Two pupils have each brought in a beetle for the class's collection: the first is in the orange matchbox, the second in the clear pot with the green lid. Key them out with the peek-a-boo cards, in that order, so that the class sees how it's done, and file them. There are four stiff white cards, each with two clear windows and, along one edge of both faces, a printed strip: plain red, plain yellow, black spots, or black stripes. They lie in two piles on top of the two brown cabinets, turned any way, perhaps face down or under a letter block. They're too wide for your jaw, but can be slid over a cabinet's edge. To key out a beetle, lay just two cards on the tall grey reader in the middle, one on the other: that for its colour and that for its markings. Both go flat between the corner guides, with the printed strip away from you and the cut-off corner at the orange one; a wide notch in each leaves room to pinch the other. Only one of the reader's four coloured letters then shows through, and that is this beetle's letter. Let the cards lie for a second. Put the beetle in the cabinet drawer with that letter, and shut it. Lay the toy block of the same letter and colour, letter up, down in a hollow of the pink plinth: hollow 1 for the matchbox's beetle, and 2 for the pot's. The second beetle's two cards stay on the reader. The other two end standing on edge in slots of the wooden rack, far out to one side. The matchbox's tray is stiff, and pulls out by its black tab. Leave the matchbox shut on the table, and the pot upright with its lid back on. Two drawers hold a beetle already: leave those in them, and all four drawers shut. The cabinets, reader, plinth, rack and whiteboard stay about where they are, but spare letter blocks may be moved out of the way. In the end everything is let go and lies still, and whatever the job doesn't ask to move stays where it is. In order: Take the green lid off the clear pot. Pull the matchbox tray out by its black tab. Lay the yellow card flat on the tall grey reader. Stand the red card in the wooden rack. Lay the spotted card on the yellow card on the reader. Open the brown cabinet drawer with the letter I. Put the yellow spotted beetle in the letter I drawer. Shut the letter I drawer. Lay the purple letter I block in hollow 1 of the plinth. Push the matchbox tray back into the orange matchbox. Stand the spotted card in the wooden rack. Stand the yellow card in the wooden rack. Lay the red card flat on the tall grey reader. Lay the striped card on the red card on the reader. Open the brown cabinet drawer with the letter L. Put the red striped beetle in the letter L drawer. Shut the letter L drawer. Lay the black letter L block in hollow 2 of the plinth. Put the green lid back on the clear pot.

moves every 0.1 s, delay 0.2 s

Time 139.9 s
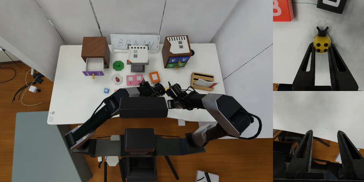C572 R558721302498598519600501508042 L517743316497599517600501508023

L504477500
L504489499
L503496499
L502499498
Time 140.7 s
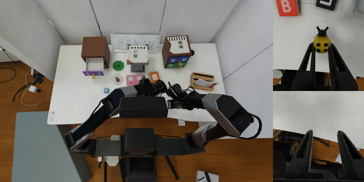C572 R558721302498598519600501508042 L518733317499598518600500508023

hold
L492494508500500501490
L484488516500500502490
L477482522501499503490
L473479526501499502490
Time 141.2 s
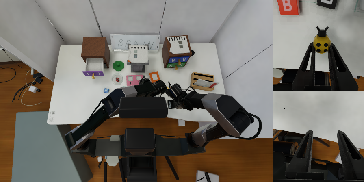C572 R558721302498598519600501508042 L516732318497599517600502507023

L473478524500499502490
L482485516
L482486515501500501490
L476484516500501503490
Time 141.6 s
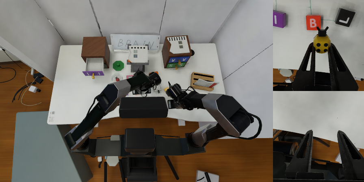C572 R558721302498598519600501508042 L507726325493598517599505509023

L470481519499499503490
L480486516
L480486514500499501490
L474485514
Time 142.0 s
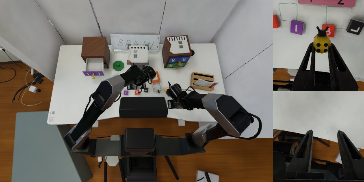C572 R558721302498598519600501508042 L498720332490598517599508510023

L469482518500500502490
L478486513
L479488511499499501490
L473486512
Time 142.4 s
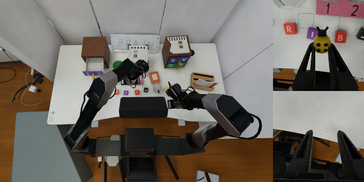C572 R558721302498598519600501508042 L490716336488598516599511509023

L466484515499499501490
L464483515499498500490
L464485512498499500490
L463486512498499501490
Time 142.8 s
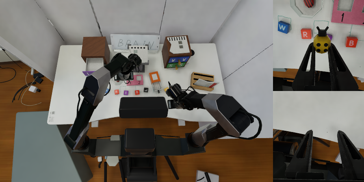C572 R558721302498598519600501508042 L480711340486598515599513509023

L476490507
L477492508499499499490
L471492510
L462490513499498498490
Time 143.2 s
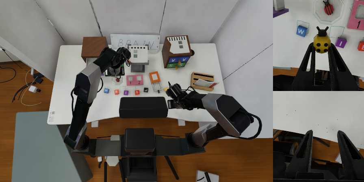C572 R558721302498598519600501508042 L468706344485598512599514509023

L461492513500497497490
L462495514500498496490
L462497514500499495490
L475498510501498497490
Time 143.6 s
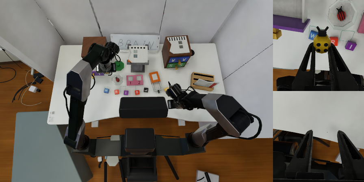C572 R558721302498598519600501508042 L456704348488599511599511510023

L480507512501498498490
L481515517501501497490
L480516515
L484519513
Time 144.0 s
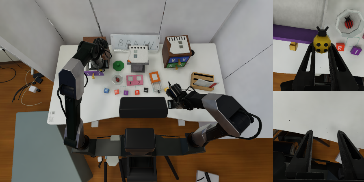C572 R558721302498598519600501508042 L447705354493599513599506511023

L490518513
L493518513
L494515511
L494512509
